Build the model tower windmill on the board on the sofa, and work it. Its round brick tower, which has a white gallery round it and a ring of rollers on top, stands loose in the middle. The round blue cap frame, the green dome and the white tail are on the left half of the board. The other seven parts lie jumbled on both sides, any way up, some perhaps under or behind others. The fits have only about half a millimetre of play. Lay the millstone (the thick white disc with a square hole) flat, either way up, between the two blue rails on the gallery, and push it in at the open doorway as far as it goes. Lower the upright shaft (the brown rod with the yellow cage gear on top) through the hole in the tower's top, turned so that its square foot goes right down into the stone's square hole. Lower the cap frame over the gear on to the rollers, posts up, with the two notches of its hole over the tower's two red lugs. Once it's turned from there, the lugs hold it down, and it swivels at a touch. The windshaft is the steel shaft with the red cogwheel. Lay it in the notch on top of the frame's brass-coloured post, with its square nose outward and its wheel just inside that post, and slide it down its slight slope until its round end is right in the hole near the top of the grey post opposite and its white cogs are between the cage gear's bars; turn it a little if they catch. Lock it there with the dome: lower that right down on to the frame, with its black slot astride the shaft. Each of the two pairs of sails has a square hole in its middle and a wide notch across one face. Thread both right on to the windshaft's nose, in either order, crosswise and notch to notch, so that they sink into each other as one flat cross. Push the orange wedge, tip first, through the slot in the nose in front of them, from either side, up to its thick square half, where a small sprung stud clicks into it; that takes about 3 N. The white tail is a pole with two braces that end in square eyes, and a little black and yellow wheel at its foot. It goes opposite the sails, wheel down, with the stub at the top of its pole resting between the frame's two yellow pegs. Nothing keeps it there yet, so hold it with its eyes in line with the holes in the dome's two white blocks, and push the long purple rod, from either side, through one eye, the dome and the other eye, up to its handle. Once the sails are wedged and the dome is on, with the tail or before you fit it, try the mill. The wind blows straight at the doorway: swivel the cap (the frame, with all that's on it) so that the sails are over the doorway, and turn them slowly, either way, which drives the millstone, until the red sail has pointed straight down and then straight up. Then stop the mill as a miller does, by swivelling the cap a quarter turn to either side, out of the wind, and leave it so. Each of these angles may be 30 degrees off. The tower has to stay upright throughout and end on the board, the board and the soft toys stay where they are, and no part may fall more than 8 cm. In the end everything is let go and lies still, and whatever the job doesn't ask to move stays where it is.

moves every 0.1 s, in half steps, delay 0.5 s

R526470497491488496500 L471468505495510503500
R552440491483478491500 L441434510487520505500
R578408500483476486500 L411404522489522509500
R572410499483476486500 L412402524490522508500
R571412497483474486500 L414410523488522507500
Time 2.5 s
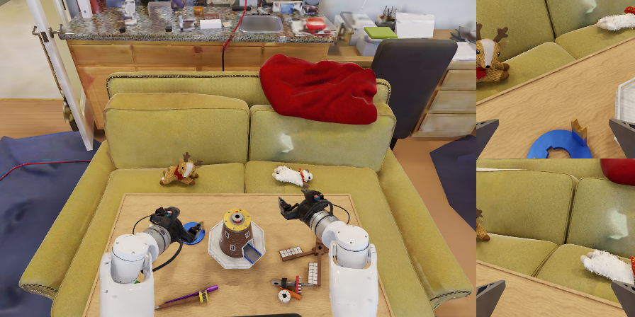C543 R546703423464531588592499538088e558687281 L462709405535551579588512454087e453689270

R571416495481474486500 L418410521486522508500
R571416497479476487500 L418408521489522509500
R572416499481476486500 L418406521489522509500e410368568
R574418498482476487500 L419408520486522508500e409342559
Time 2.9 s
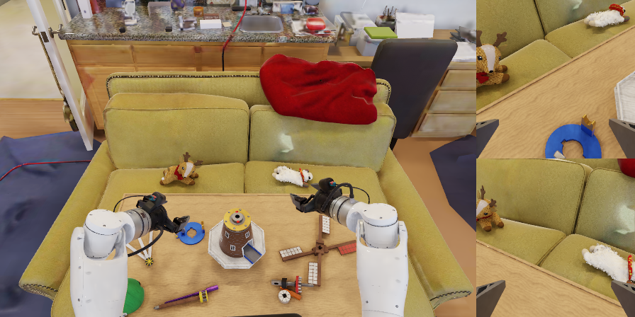C543 R556693421453544577585500552088e575679290 L452698406544558568580509440087e436682283

R573416496480476488500 L411410517486522508500
R552410474480482484500e543332529 L427406497484516513500
R539404451480488477500 L440402474483508519500
R529414429479488470500e545342470 L456400454481506524500
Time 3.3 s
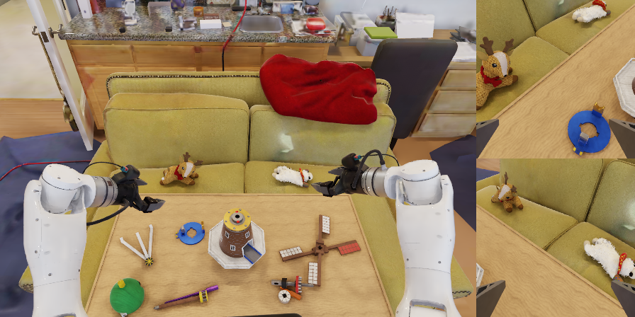C543 R569677419444559559573502568088e593659303 L437681409553566553568505427087e417663298

R530412417475488468500e526320465 L457398439480504525500e479324475
R534400405473490467500e503292457 L456386426476500527500e499304466
R541390393471492464500e467260452 L453378416475498530500e533278461
R537398386475502463500e481282424 L463392409478490531500e516304434
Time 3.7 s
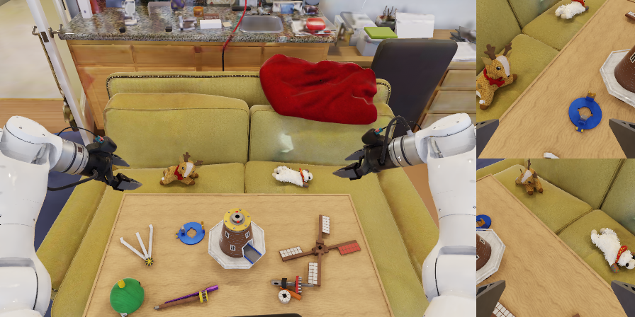C543 R578661416442570541562506578088e600630313 L426664409557573538556500417087e404632307

R553412402481510470500e486320425 L455412424484486525500e512344436
R551418398486518471500e503348402 L466424418488480523500e495372416
R539436401488522475500e512380397 L480444419489478522500e485406412
R521456422492516482500e508420420 L497466445497488515500
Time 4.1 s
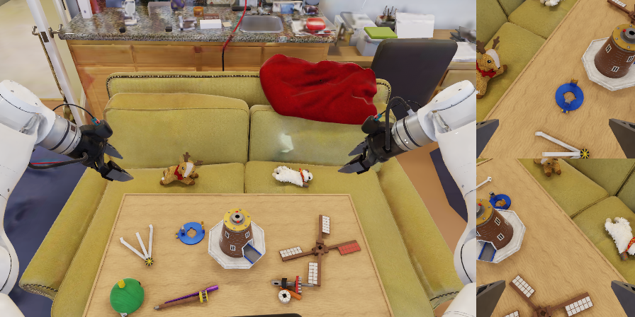C543 R575651407447580529554506584088e604609310 L426651402551581527550497414087e401608305

R501476452498506488500 L513482465500496509500
R488488470500502491500 L515488469498496508500
R482486471501500493500 L517486472498496505500
R487488477500502496500 L512490477498496505500e507470476
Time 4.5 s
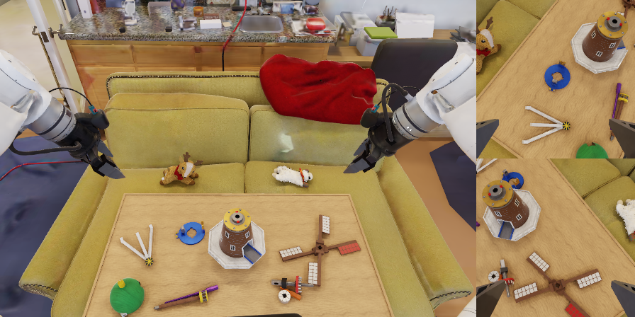C543 R576640395459589522556505583088e602589304 L424639390539589522556496417087e402587297

R492492482500502496500e488470479 L508494482e511468478
R495494487e482466480 L503494485498498505500
R497494486499502494500 L504494486500498504500
R498494488 L507494487500498504500
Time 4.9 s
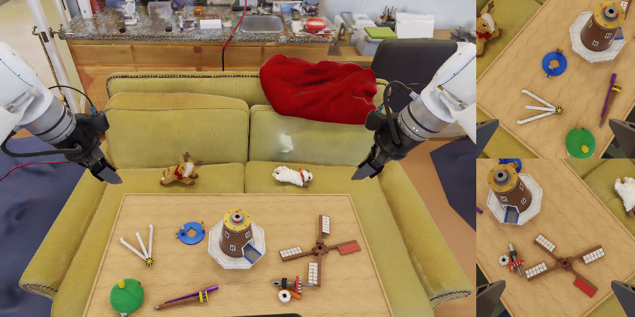C543 R575635385468592521560502580088e603578293 L427635383532592522560498420087e400581288

R493494488 L507494487499498503500e513476486
R493494488501502497500e485476485 L505496488499498503500e517470486
R496498493e484478488 L498498492
R503498496 L498498497
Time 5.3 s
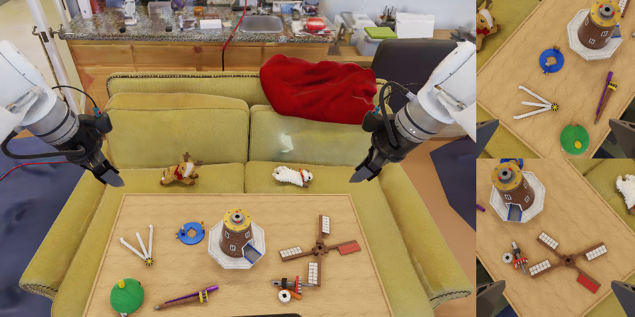C543 R573633381471593522561501579088e602574289 L428633379529593522562499422087e401576285

hold
hold
hold
R482524496503510501489
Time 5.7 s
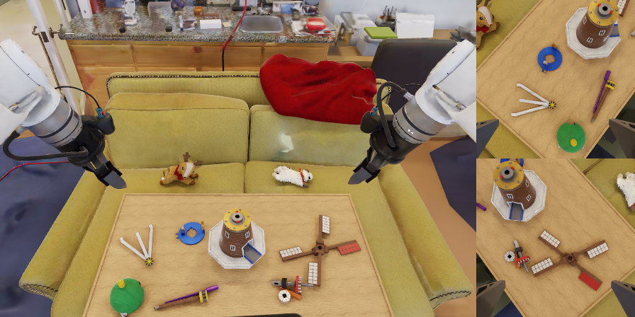C543 R572632379472594522562500578088e601571287 L430632377527594522563499423087e403573282

R465548494505520502489
R453556485504520503493
R451554486506518503488e521514479
R450556489506520503489e505496476
R462558485504522500494
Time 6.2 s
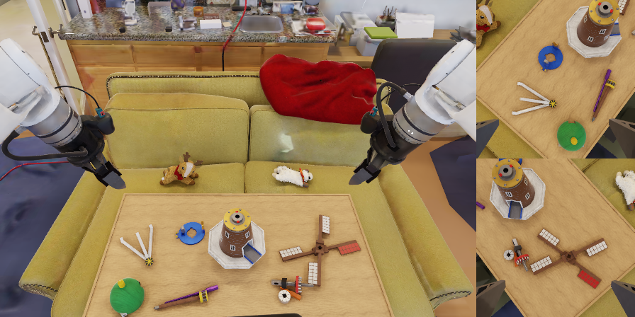C543 R572633379474594523564499577085e601571285 L430632377527594522563500423087e403572282

R464560481504522500494
R463564479506522503494
R463564479506520503500e477468488
R469566476504520503500e464454493
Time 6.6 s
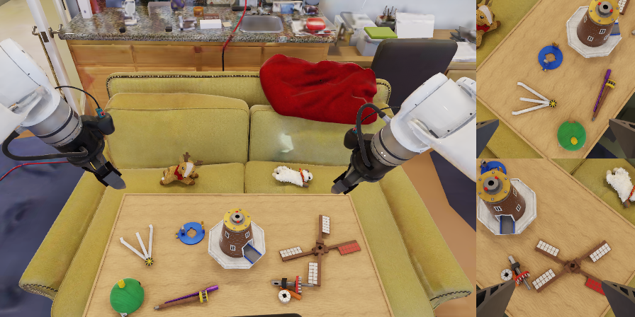C543 R564644379476592532576497565070e606575282 L430632377527594522563500423087e403572282

R479566475503524498500
R476566474502522499500
R475570471502520499500
R476572472504522500500
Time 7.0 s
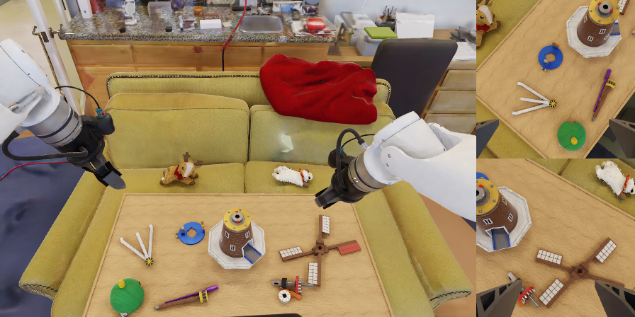C543 R556655377481589540586495551061e607575280 L430632377527594522563500423087e403572282

R475574468503522501500
R473572467503520501500
R472572470503520501500
R471572468503520501500e479524569
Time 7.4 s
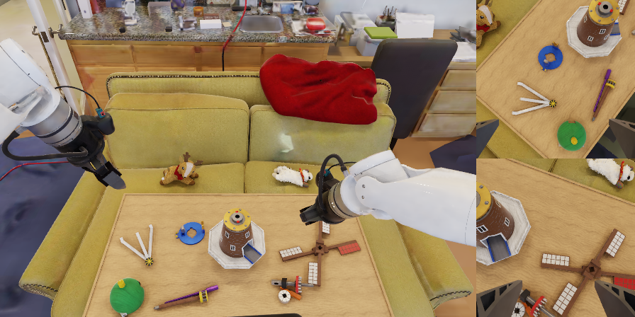C543 R551666374486588546592495538061e602569280 L430632377527594522563500423087e403572282

R473574467503520501500e477532574
R472576465502520503500
R473576464501520502500
R477574463503520501500
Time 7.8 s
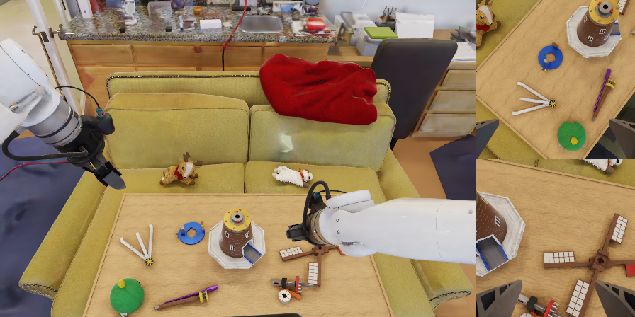C543 R546681370495584553598494519061e597569289 L430632377527594522563500423087e403572282

R477576463503518501500
R479578459501518502500
R485550474498510501500e475550546
R489548472498512501500e477556540
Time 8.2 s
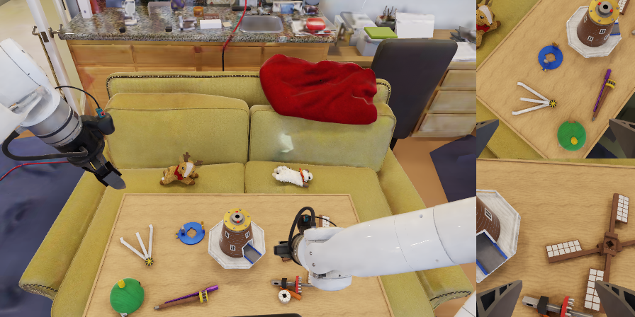C543 R542694366503582558600495501061e591575303 L430632377527594522563500423087e403572282

R489556476506518503500
R487568464503516501500
R491550471500510500500
R491538480501508502500e490554519
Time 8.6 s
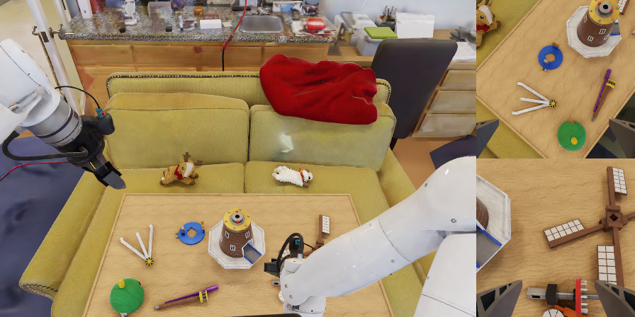C543 R539707360511580559599496487061e580584318 L430632377527594522563500423087e403572282

R495534482501510502500e495556516
R496536480499510503500
R494528485501506502500
R496522489502506499500
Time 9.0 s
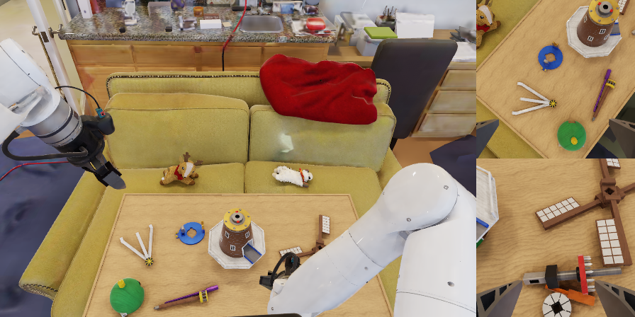C543 R538716356516578560597498477061e574595326 L430632377527594522563500423087e403572282

R497518490e505538504
R493516492501504502500e516540500
R497516490499506503500
R498516492
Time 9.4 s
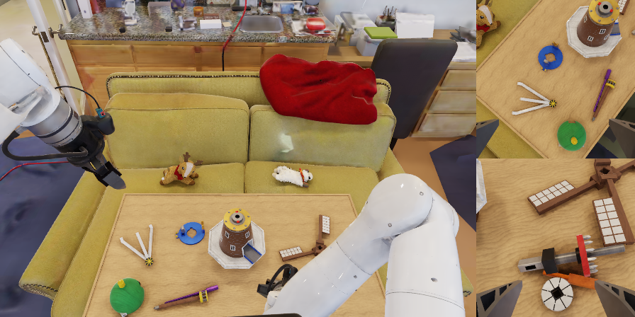C543 R537722352520578560595499470061e571604329 L430632377527594522563500423087e403572282

R497514495501504502500
R498510497e512528498
R498506497
hold
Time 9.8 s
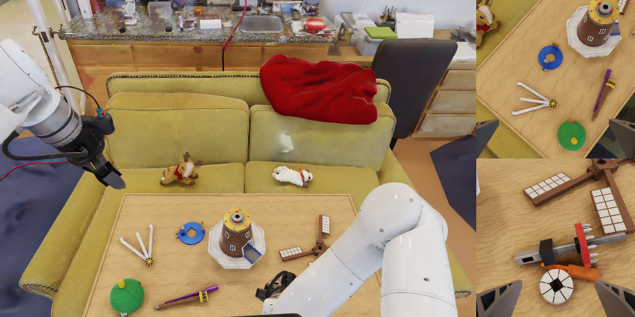C543 R537726351522577560594499467061e571611331 L430632377527594522563500423087e403572282

hold
hold
R502514508500494500486
R505528513500488500486
